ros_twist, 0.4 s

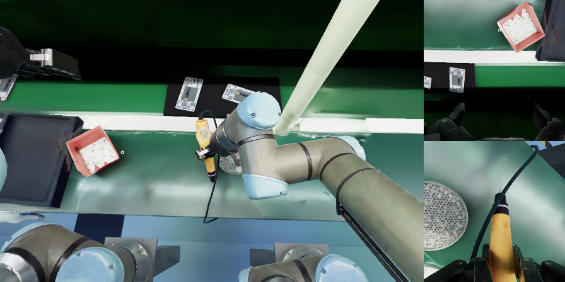R 322 27 142, 6 35 -93, -51 82 27, 31. L 371 322 444, 46 0 -89, 0 100 1, 87. Camera 77 2 783, 41 2 -91, 3 -100 -1

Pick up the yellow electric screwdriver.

right_twist: {linear: {x: 0.006, y: -0.043, z: 0.035}, angular: {x: 0.30, y: -0.50, z: 0.41}}
right_gripper: {position: 0.000}
left_twist: {linear: {x: 0.000, y: 0.000, z: 0.000}, angular: {x: 0.00, y: 0.00, z: 0.00}}
left_gripper: {position: 0.087}
